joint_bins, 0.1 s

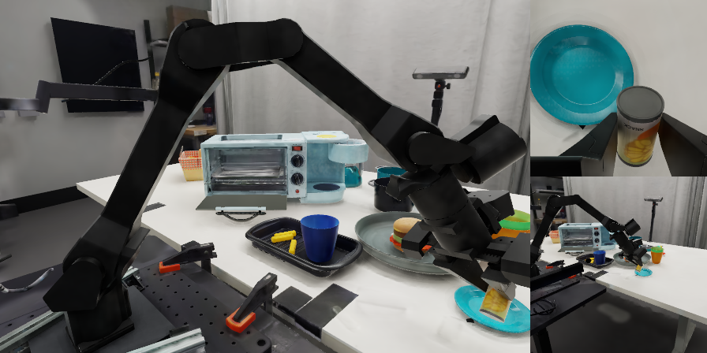R joints -40 122 84 -18 4 -23, 390 -350 74, 38 -42 -82, -38 -88 28, 23. Camera -71 -389 332, 67 69 -26, 71 -70 -3

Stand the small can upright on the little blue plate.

128 130 121 147 124 133 49
